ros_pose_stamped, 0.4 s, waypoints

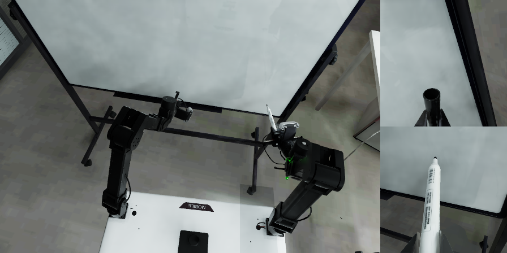R 408 -317 74, 92 29 -27, 28 -96 -8, 15. L 535 153 34, 86 -10 -50, -44 35 -83, 12. Camera -159 25 980, 51 3 -86, 10 -99 2
right_pose: {position: {x: 0.4076, y: -0.3167, z: 0.0736}, orientation: {x: -0.793, y: -0.091, z: -0.591, w: 0.118}}
right_gripper: {position: 0.0147}
left_pose: {position: {x: 0.5355, y: 0.1526, z: 0.0340}, orientation: {x: -0.472, y: 0.726, z: -0.319, w: 0.386}}
left_gripper: {position: 0.0117}

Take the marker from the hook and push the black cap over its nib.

right_pose: {position: {x: 0.4307, y: -0.2005, z: 0.0549}, orientation: {x: -0.720, y: -0.213, z: -0.618, w: 0.232}}
right_gripper: {position: 0.0000}
left_pose: {position: {x: 0.5083, y: 0.1241, z: 0.0897}, orientation: {x: -0.369, y: 0.747, z: -0.324, w: 0.448}}
left_gripper: {position: 0.0046}
